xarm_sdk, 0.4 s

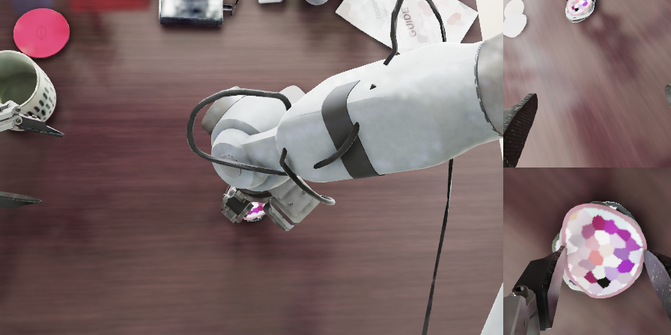R 316 -86 24, 0 0 -100, -72 70 0, 55. L 332 174 172, 1 -71 -71, -87 34 -35, 83. Camera 156 -20 872, 24 -8 -97, -2 -100 8
right.set_servo_cartesian([315.8, -86.3, 24.1, 179.8, -0.2, -134.3])
right.set_gripper_position(462)
left.set_servo_cartesian([331.8, 174.1, 171.7, -153.6, -37.9, -128.1])
left.set_gripper_position(706)

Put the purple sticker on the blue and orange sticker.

right.set_servo_cartesian([317.3, -85.7, 24.9, 179.8, -0.1, -134.2])
right.set_gripper_position(721)
left.set_servo_cartesian([331.8, 174.2, 171.6, -153.7, -38.0, -128.0])
left.set_gripper_position(709)
